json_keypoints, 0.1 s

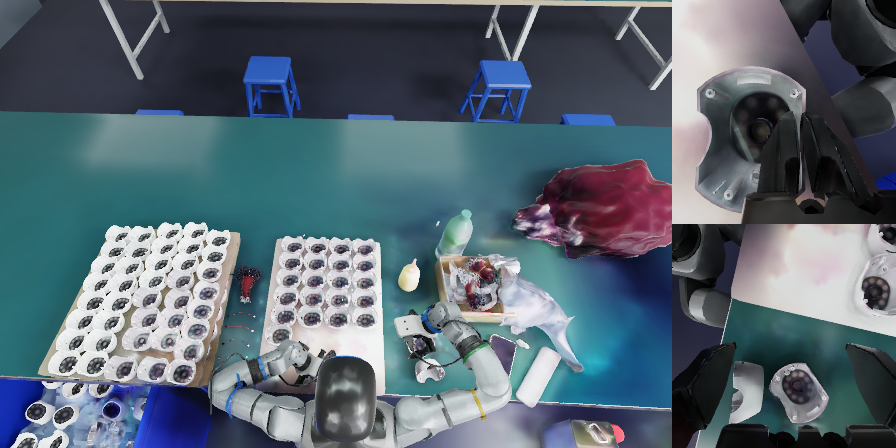R 221 -154 139, -14 47 -87, 97 23 -4, 81. L 140 73 23, -22 -51 -83, -90 44 -3, 5. Camera -121 16 1184, 57 3 -82, 4 -100 -1
{"right": {"points": [238.3, -209.8, 243.8, 171.9, -165.0, 141.2, 270.1, -142.1, 137.3]}, "left": {"points": [166.9, 134.1, 122.3, 128.8, 78.2, 22.4, 151.3, 67.3, 23.1]}}

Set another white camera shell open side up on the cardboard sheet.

{"right": {"points": [238.3, -209.8, 243.8, 171.6, -165.1, 141.3, 270.2, -142.0, 137.3]}, "left": {"points": [166.8, 134.0, 142.8, 130.9, 78.3, 42.3, 149.0, 69.6, 42.6]}}
